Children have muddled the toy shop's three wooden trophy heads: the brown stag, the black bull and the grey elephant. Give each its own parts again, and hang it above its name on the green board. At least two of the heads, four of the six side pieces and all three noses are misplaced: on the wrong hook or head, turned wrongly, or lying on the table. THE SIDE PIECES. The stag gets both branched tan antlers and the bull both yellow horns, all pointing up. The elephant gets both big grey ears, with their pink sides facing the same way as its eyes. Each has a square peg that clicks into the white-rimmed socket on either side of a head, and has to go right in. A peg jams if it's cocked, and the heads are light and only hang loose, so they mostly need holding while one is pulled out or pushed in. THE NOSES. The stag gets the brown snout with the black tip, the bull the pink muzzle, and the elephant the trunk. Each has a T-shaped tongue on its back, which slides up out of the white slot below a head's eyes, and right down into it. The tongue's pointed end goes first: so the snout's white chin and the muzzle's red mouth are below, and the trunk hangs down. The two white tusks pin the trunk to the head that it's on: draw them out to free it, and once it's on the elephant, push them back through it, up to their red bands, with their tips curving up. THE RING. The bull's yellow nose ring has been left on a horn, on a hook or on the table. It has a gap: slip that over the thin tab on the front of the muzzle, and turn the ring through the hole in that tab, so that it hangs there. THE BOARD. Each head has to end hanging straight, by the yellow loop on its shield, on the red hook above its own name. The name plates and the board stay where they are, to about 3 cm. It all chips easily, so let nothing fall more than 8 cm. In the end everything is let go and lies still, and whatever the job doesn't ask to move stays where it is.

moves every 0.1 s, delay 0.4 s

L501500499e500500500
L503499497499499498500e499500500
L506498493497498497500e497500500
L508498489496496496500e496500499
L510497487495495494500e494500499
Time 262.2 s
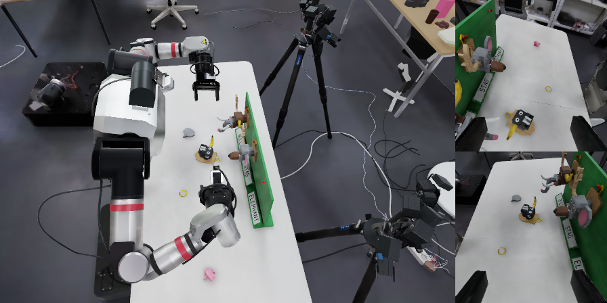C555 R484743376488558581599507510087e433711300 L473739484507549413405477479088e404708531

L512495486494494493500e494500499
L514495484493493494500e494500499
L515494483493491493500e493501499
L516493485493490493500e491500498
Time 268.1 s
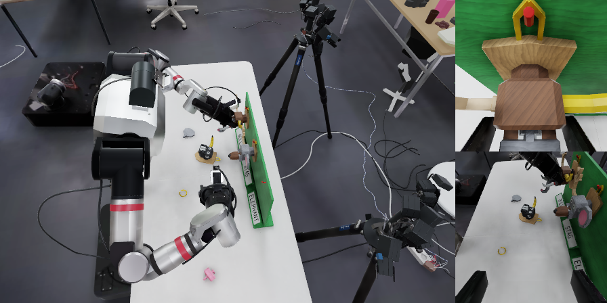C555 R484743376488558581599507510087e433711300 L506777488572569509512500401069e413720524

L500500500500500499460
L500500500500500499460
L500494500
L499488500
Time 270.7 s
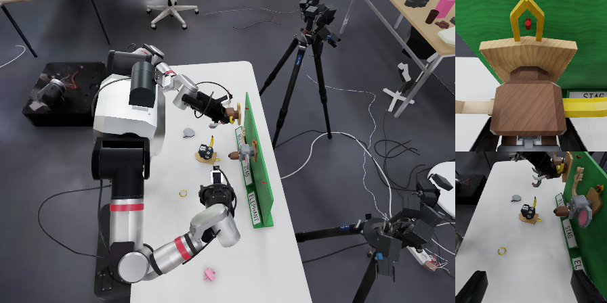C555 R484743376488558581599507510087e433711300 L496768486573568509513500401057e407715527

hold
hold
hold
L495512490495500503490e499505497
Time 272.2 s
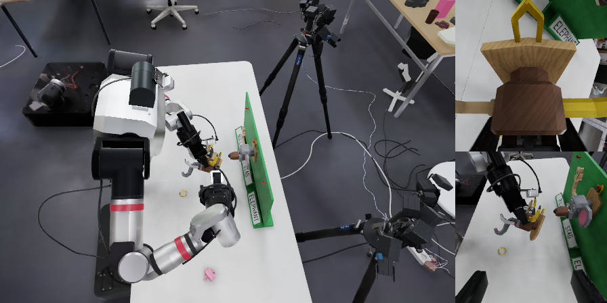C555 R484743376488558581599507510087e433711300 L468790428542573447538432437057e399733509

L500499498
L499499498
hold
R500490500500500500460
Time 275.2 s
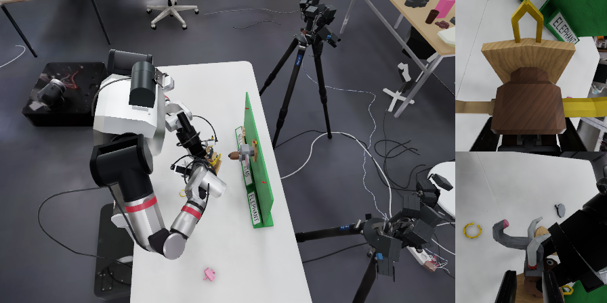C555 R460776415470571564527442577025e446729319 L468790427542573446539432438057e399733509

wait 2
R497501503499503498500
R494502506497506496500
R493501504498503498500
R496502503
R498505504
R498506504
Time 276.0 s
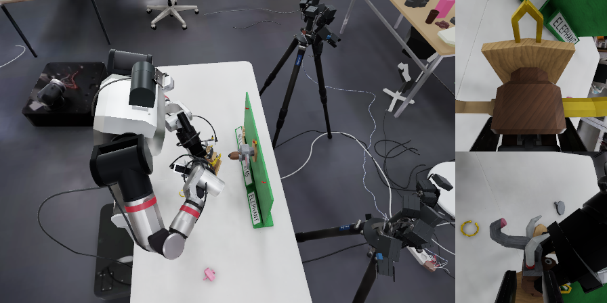C555 R459776416475573563527442577025e445729319 L468790427542573446539432438057e399733509

R498506504
R499506504
R499505503
R499505503
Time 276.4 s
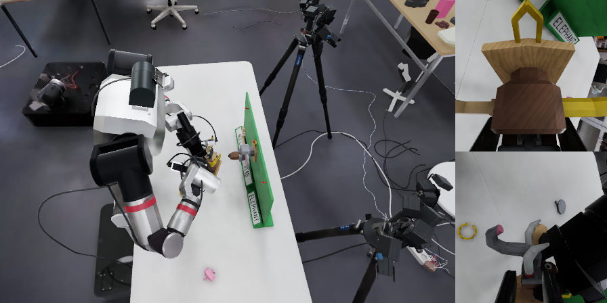C555 R458777418476574563527443577025e443731320 L468790427542573446539432438057e399733509

R499504502
R500503501
R500503501
R499504502
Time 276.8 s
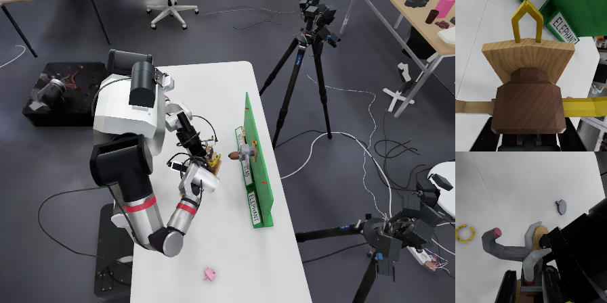C555 R457779419476574563528443577025e443732322 L468790427542573446539432438057e399733509

R499504502
R500503502
R500503501
R500503501
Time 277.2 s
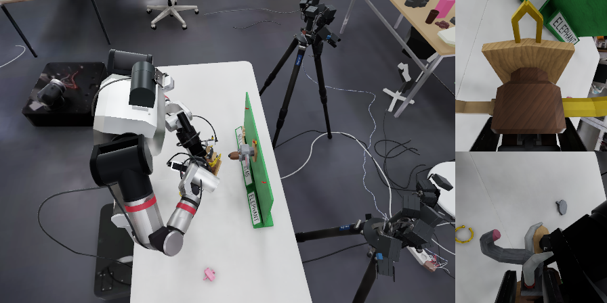C555 R457780420476574563528443577025e443733323 L468790427542573446539432438057e399733509

R500502501
R500502501
R500503501
R499503501
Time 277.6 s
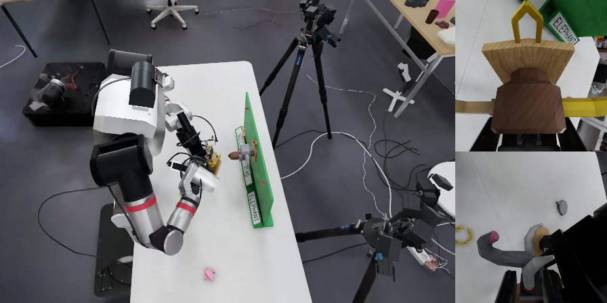C555 R456781421476574563528443577025e443733323 L468790427542573446539432438057e399733509

R500502500499501500475
R500501500499501500475
R499500500500500500489
R499500500500500500490
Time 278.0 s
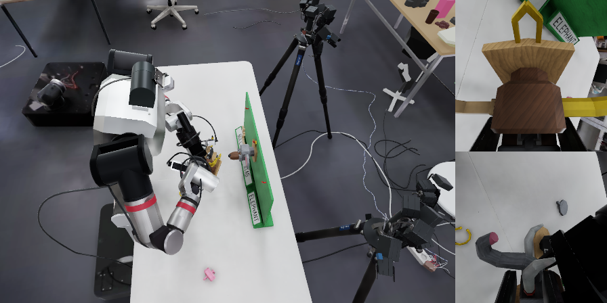C555 R456782421476574563528443577025e442734324 L468790427542573446539432438057e399733509

R499500500500500500490
hold
R500499500499500504490
R501498501498501507490
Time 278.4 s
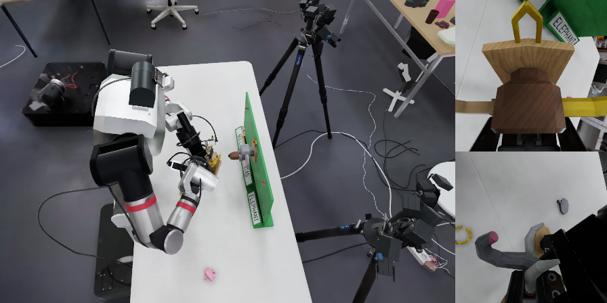C555 R456782421477574563528443577011e443734324 L468790427542573446539432438057e399733509

R503498501497501507490
R503498501497501507490
R503499501498501504490
R502500500
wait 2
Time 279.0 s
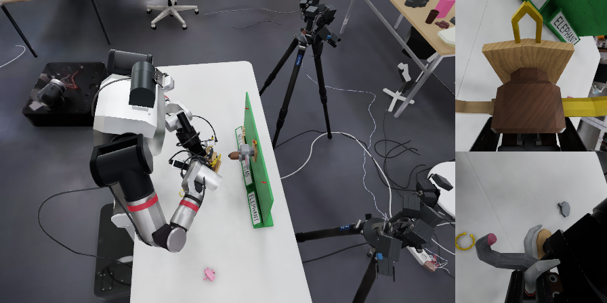C555 R456781422470574561533448579011e445734326 L467790427541573446539432438057e399733509

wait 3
R501499499
R498496499
R495494499
R494494499
R493494499e504495494
R492493498e504494494
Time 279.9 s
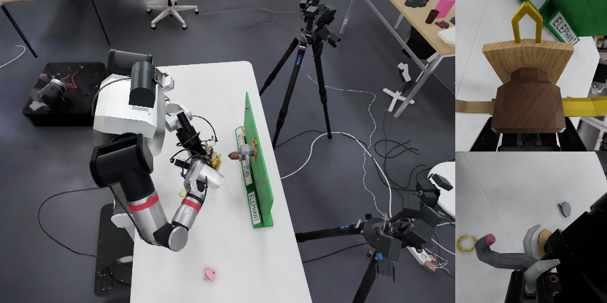C555 R456781422469574560535450579011e446734327 L468790427542573446539432438057e399733509

R493494498
R493494499
R492495498
R492495498
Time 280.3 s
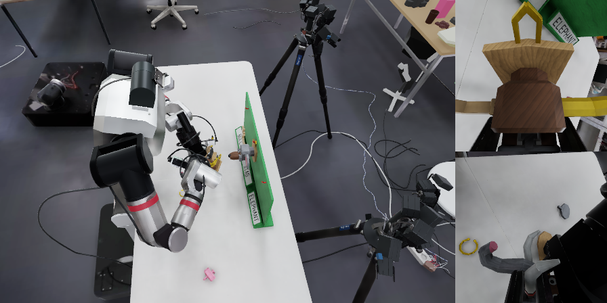C555 R454778421469574560536450579011e446733325 L468790427542573446539432438057e399733509

R495498498
R498500499
hold
hold
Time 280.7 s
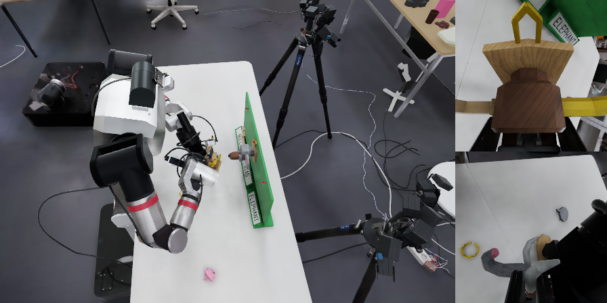C555 R452776421470573561535450579011e446732324 L468790427542573446539432438057e399733509

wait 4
R503493493
R506485487
R505489492
R502496499
hold
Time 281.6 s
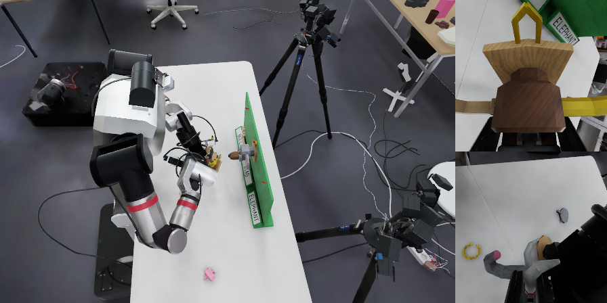C555 R451775420469574560535450579011e446732323 L468790427542573446539432438057e399733509

hold
hold
hold
R505506497499500498490e500499499
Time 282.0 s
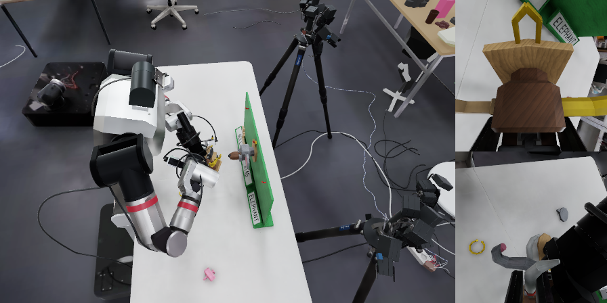C555 R452772418469574560535450579011e447729320 L468790427542573446539432438057e399733509

R516525486495499492490e498498496
R530548467490498485490e495495491
R536564448485495480490e492493487
R537571430480492478490e491491485
R533569417476488478490e490490485
R527560410475484481490e490490486
R520546415477483485490e491491487
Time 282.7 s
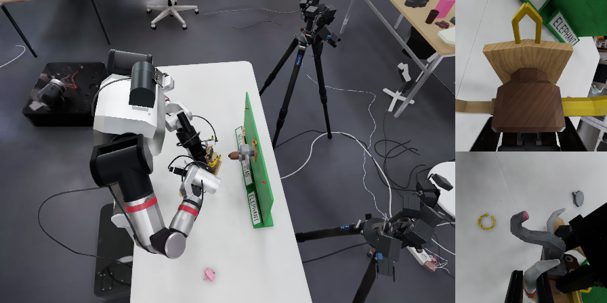C555 R462785408481584551524453585011e445728318 L468790427542573446539432438057e399733509

R514531430481485489490e493492490
R506518456488490495490e496495494
R501507483495497499490e499498498
R499502496
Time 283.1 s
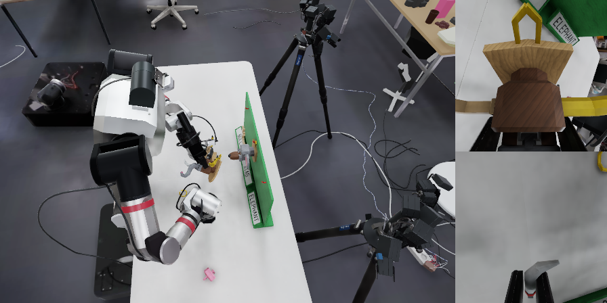C555 R476812373503598518494482598011e442724312 L468790427542573446539432438057e399733509

R499501499
hold
hold
R499504499
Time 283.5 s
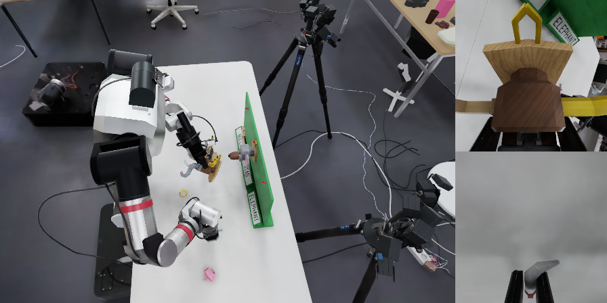C555 R478818358509599505482497598011e440723310 L468790427542573446539432438057e399733509

R500508499
R500509500
R500509500
R500507501
R500505501
R501502501501499500514
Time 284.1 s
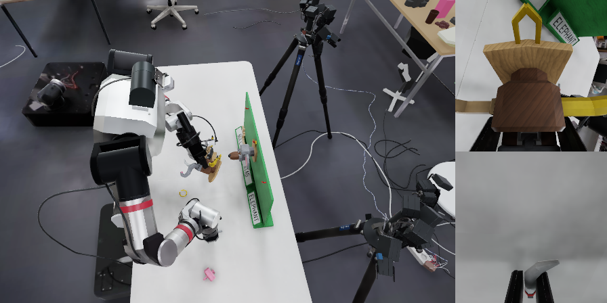C555 R478820358509600504482497598011e440723311 L468790427542573446539432438057e399733509

R500501500500499500512
R500500499500500500509
R500500500
hold
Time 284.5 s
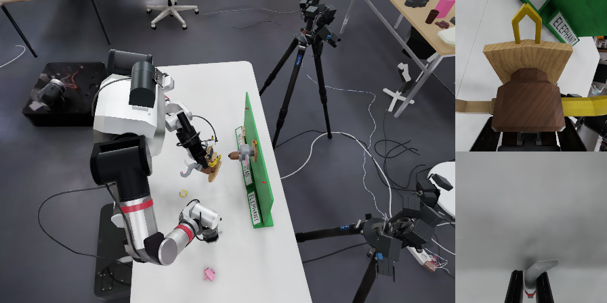C555 R478823358509600505482497598012e440724312 L468790427542573446539432438057e399733509

hold
R500487511504494499500
R500473523508487498500
R500467528509484497500
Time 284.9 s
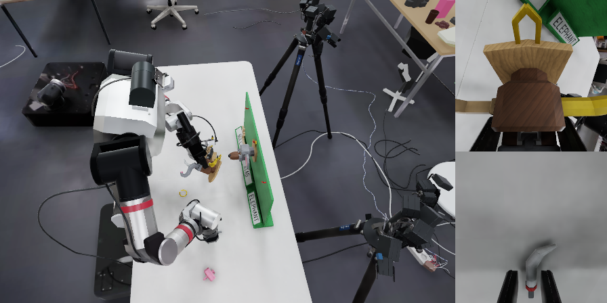C555 R478823358509600505482497598022e440724311 L468790427542573446539432438057e399733509

R500468528509485497500
R500468528509485498500
R500468528509485498500
R501467528509485498500
R500467528509485498500
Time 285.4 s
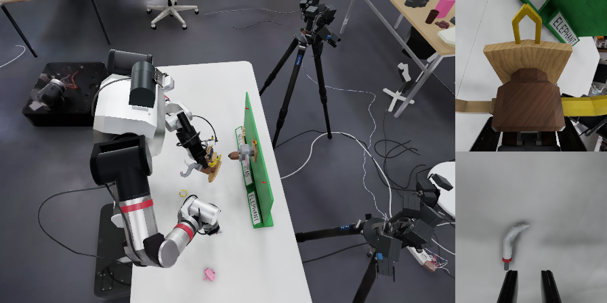C555 R478812367510598517465488593022e442719308 L468790427542573446539432438057e399733509

R500467528509485497506
R500467528509485497506
R500467527509485498500
R501467527510485498500
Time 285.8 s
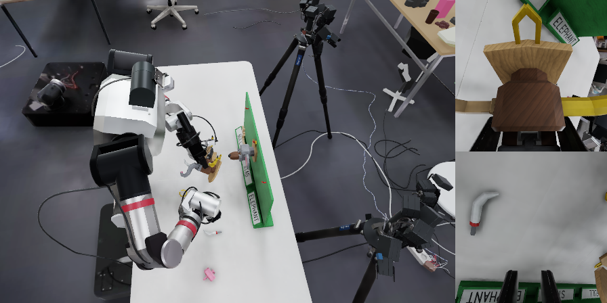C555 R478798379507595532445477580022e447714306 L468790427542573446539432438057e399733509

R501467528510485497500
R501467528509485497500
R501466528509485497500
R502466527509485497500
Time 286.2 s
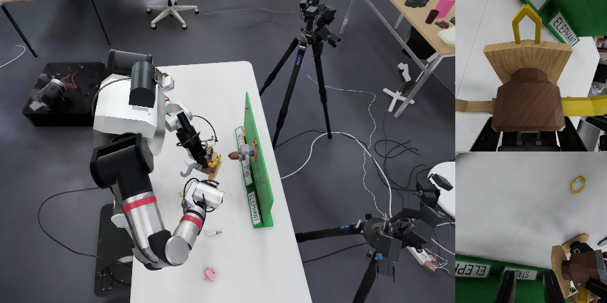C555 R477785390501589545428469562027e452709306 L468790427542573446539432438057e399733509

R500467528509485498500
R501467528509485498505
R502481516506492498500
R502495504
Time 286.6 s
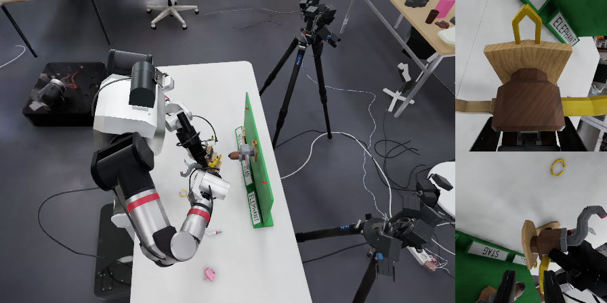C555 R478771402492582556415465539027e458706308 L468790427542573446539432438057e399733509

hold
hold
hold
L502489493499505494490
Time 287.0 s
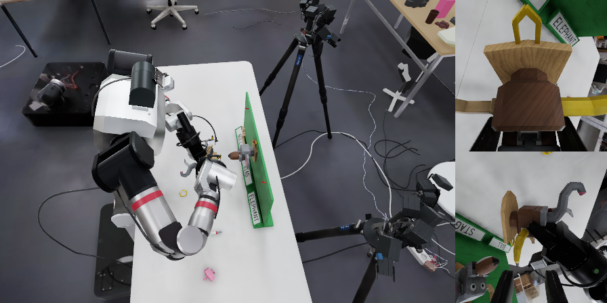C555 R478761411485577562409464522032e464706311 L468790427542573446539432438057e399733509

L504478486498509488490
L506472484497511485490
L505473485498511486490
L503485492499506492490
L501495497500502497490
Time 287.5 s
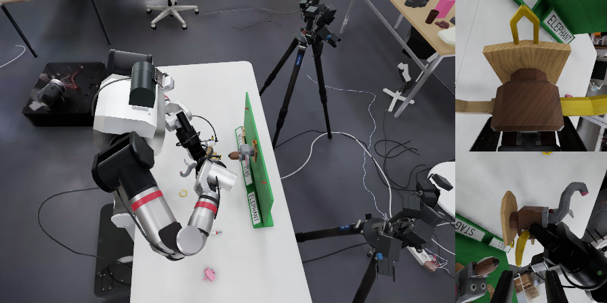C555 R478761410485577562409464522032e463706311 L468787425543570443532429437057e400733509

hold
hold
hold
hold
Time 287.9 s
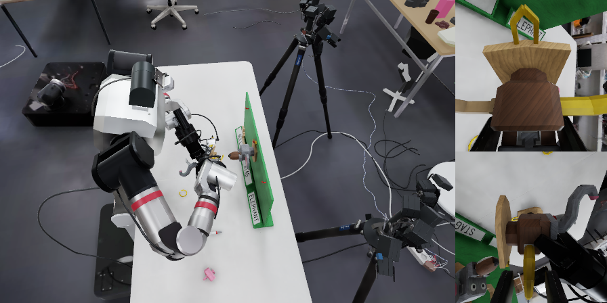C555 R478761410485577563409464522032e463706311 L470779420546562436514424436057e402732511

R500503502499501501500
R499506504
R498506505499501501500
R499507505
R498508505
R498506504
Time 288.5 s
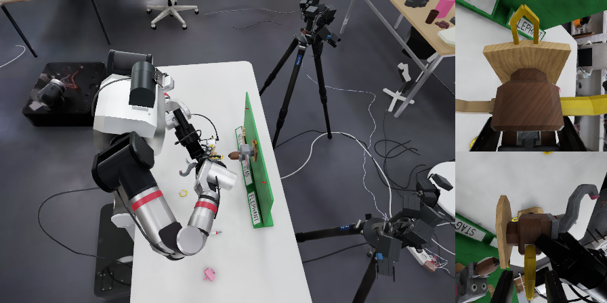C555 R478762411485577562409464523032e464707312 L470779420546562437513424436057e402732511

R498506505
R499508506
R499507505
R499506505
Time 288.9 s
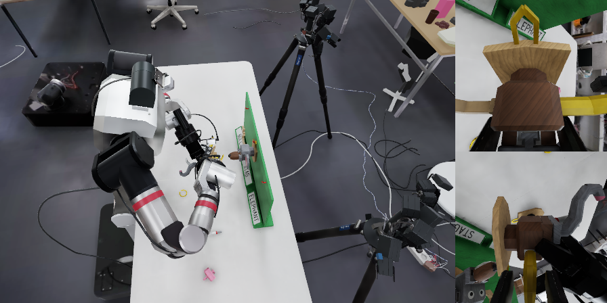C555 R477764413486577562410464524032e464709313 L470779420546562437513424436057e402732511

R498507506
R498506505
R499504503
R499504502
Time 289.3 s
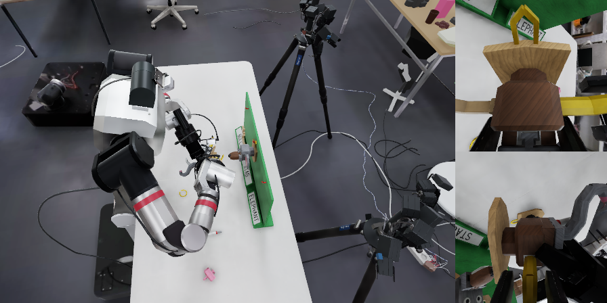C555 R477767415486577562410464524032e464711315 L470779420546562437513424436057e402732511

R499503502500501501468
R500501501500501501468
R500501500500500501482
R499501500500500501485
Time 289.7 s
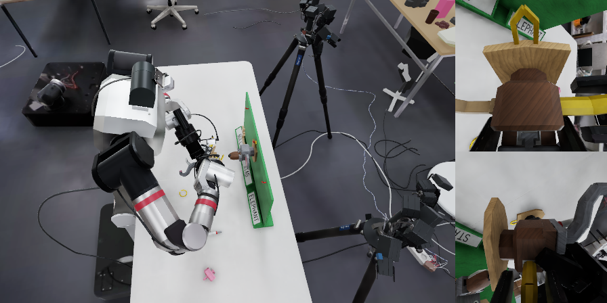C555 R476769416486577562410464524032e464713316 L470779420546562437513424436057e402732511

R500501500500500501485
R500501500500500500485
R500497498
R501494495
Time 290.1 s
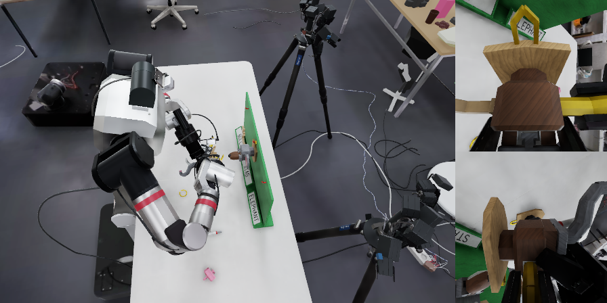C555 R476769417485577562410464524016e464713317 L469779420546562436513424436057e402732511

R501493494
R502492494 L500502501
R502491494 L499503502
R501492494
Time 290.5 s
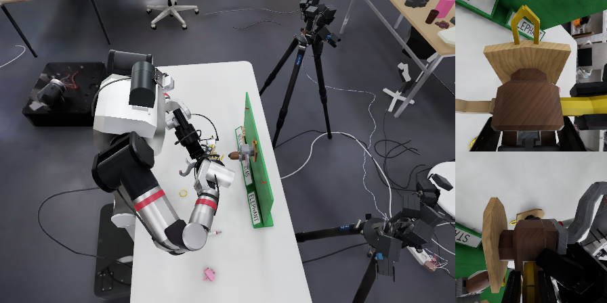C555 R476769416485577562410464524016e464713316 L470779420547561436513424436057e402732511

R501492494
R501492494
R502492494
R501495496
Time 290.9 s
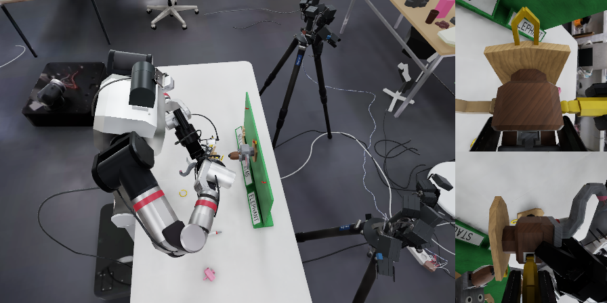C555 R477766414485577562410463524016e464710314 L470779420546562437513425436057e402732511

R500498499
hold
hold
R503484488
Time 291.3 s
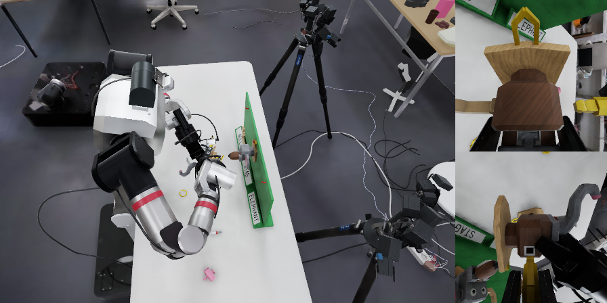C555 R478763411485577562410464524016e464707312 L470779420546562437513424436057e402732511

R506469476
R509465471
R508465472
R511470475502497496490
R514476479503493492490
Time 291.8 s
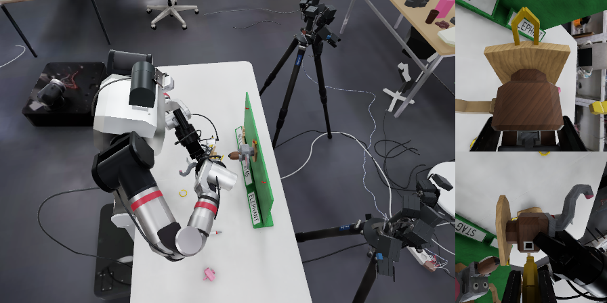C555 R478758408485577562410463524016e463703309 L470779420546562437513424436057e402732511

R510488488502496495490
R504497496
hold
hold
